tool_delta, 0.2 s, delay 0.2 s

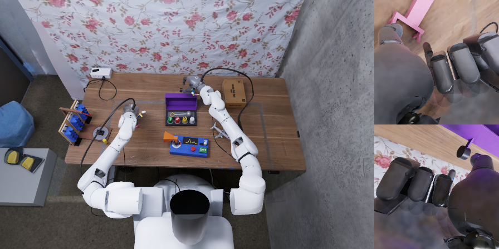R 6 1126 896, -33 93 17, -5 16 -99, 37, tips -60 -140 229, -58 -187 232, -21 -142 134, -1 -145 130, 17 -145 120. L -310 1244 724, -37 92 -11, -28 0 96, 45, tips -80 140 216, -80 198 217, -35 150 115, -16 152 116, 7 158 113. Camera 1306, 2 87 49, 100 -2 0

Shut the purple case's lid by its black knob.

R500500500500500500503i500500500m500500500r500500500l500500500 L510501508500503499499t500499500i500500500l500500500
